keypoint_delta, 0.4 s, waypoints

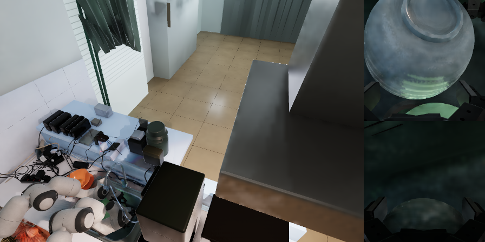R -384 1607 661, 29 95 9, -57 25 -78, 85. L -482 1604 729, 40 81 -42, -49 -20 -85, 85. Camera 1512, 0 66 75, 100 0 0

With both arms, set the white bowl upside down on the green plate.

R443486511482503516478504519 L490485485480506500478514499
